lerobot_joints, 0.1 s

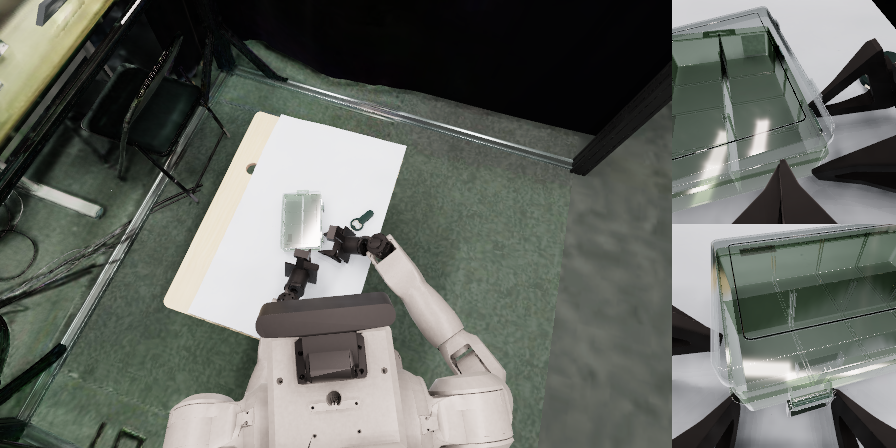R joints -2 -24 28 96 -1 -19 44, 496 5 20, 30 81 -51, 94 -34 1, 56. L joints -23 6 -16 -112 -3 21 4, 463 54 43, 86 -32 -39, -35 -94 1, 0. Camera 60 -12 1283, 37 -2 -93, -9 -100 -1
{"right_j1.pos": -2.0, "right_j2.pos": -24.1, "right_j3.pos": 28.1, "right_j4.pos": 96.4, "right_j5.pos": -0.8, "right_j6.pos": -18.8, "right_j7.pos": 44.1, "right_grip.pos": 63, "left_j1.pos": -23.4, "left_j2.pos": 5.8, "left_j3.pos": -15.9, "left_j4.pos": -112.0, "left_j5.pos": -2.6, "left_j6.pos": 21.1, "left_j7.pos": 4.0, "left_grip.pos": 0}

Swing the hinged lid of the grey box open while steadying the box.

{"right_j1.pos": -2.0, "right_j2.pos": -24.1, "right_j3.pos": 28.2, "right_j4.pos": 96.2, "right_j5.pos": -0.8, "right_j6.pos": -18.7, "right_j7.pos": 44.3, "right_grip.pos": 57, "left_j1.pos": -22.6, "left_j2.pos": 6.3, "left_j3.pos": -14.5, "left_j4.pos": -115.2, "left_j5.pos": -2.0, "left_j6.pos": 23.8, "left_j7.pos": 5.3, "left_grip.pos": 0}
